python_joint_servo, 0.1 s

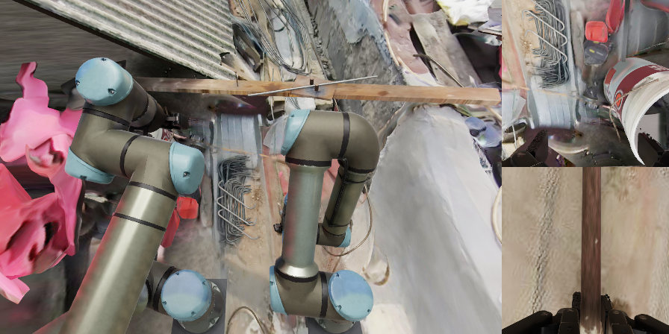R joints 83 -43 148 -196 -91 -18, 318 -114 -91, 0 0 -100, -20 98 0, 22. L joints 73 -126 112 -104 -81 -14, 379 279 515, 49 2 -87, -1 100 2, 88. Camera -119 36 1050, 57 1 -82, 0 -100 -1
right.servo_j([1.455, -0.746, 2.591, -3.426, -1.580, -0.309])
right.gripper.move(0.022)
left.servo_j([1.282, -2.201, 1.954, -1.821, -1.419, -0.241])
left.gripper.move(0.088)

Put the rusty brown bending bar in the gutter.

right.gripper.move(0.004)
